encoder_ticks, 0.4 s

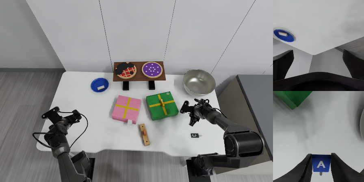R joints 5 83 -33 -25 21 -32, 286 -314 101, 45 -10 -89, 76 -47 45, 25. L joints 34 45 -25 -20 36 8, 204 390 200, 60 21 -77, -53 83 -19, 100. Camera -131 37 982, 54 -1 -84, -1 -100 0
2100,2993,1671,1767,2286,1679,25,2439,2562,1764,1826,2459,2142,100

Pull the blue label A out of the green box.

2076,3013,1687,1737,2423,1664,0,2439,2562,1764,1826,2459,2142,100
